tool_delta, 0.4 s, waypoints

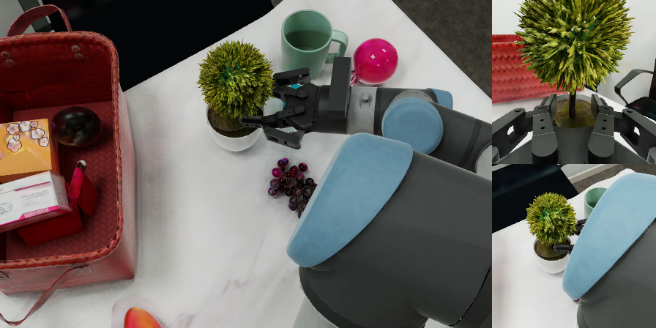R 10 891 484, -97 19 16, 17 0 99, 43. Camera 1003, 0 92 39, 100 0 0

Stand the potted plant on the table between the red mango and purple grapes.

R500499528500500500501
